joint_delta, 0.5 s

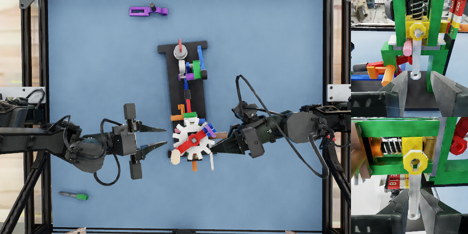R joints 6 99 17 77 -13 91, -86 -78 149, -34 94 -5, 1 -5 -100, 11. L joints -18 98 25 56 -22 -6, -60 56 112, 9 -96 -26, -100 -9 -1, 27. Camera 4 2 697, -2 3 -100, 0 -100 -3

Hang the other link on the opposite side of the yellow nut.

R499523519509499499489 L500500500500500500501
